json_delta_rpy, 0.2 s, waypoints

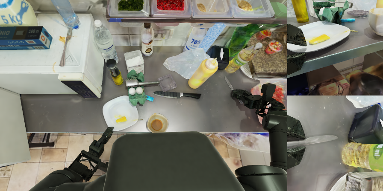R 435 -580 12, 71 14 -69, 19 -98 0, 19. L 196 199 23, 74 -36 -56, -51 24 -83, 14. Camera 131 25 813, 32 -1 -95, 0 -100 1

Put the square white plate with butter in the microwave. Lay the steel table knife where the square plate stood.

{"right": {"position": {"x": -1.0, "y": 0.8, "z": -1.3}, "rotation": {"roll": 0.0, "pitch": 0.1, "yaw": 0.0}, "grip": 0.00}, "left": {"position": {"x": 0.6, "y": -1.9, "z": 0.5}, "rotation": {"roll": -0.1, "pitch": 0.0, "yaw": 0.0}, "grip": 0.00}}
